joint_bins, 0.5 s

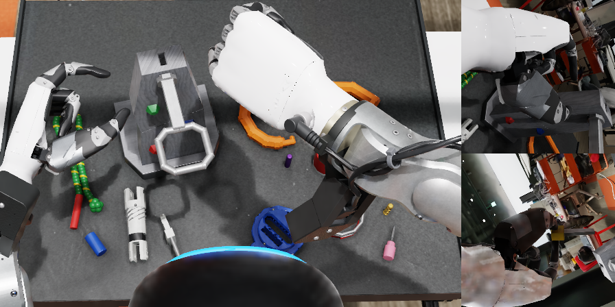R joints -67 -66 44 -28 -57 -6 26, 376 -29 302, 77 0 -64, 22 94 27, 12, tips 5 87 180, -5 117 177, -14 82 116, -32 84 115, -51 89 116. L joints -11 16 19 -11 0 8 -27, 367 125 228, 47 -88 1, -87 -46 -18, 41, tips -2 -68 185, -12 -128 180, -21 -81 116, -38 -83 114, -56 -87 113. Camera 2 17 861, 42 -3 -91, -1 -100 3

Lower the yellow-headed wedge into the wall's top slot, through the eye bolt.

93 161 141 166 84 79 89 0 128 128 128 128 128 128 128 128 128 128 128 128 128 128 128 128 128 128 128 128 128 128 106 128 128 128 128 128 128 128 128 128 128 128 128 128 128 128
